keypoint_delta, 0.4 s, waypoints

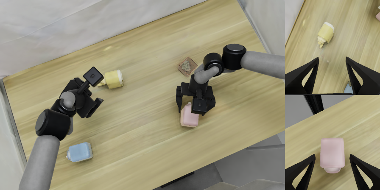R 168 874 157, -8 77 -63, -99 0 13, 79. L -157 804 197, 36 86 35, 70 0 -71, 63. Camera 945, 0 97 24, 100 0 0

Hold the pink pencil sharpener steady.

R499512497503501502494500502 L500500500503500497497500503
